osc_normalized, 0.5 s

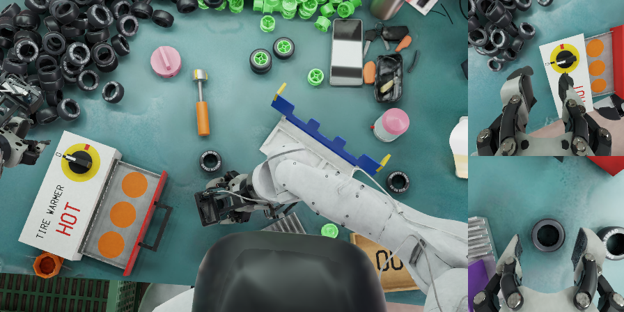R 277 72 30, -21 58 -79, 94 34 0, 74. L 359 421 226, 36 -22 -91, -50 -86 0, 33. Camera 167 31 1299, 17 1 -99, 7 -100 0

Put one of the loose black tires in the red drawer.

[0.002, 0.003, -0.028, 0.002, -0.009, -0.001, 0.66, 0.000, 0.000, 0.000, 0.000, 0.000, 0.000, 0.43]
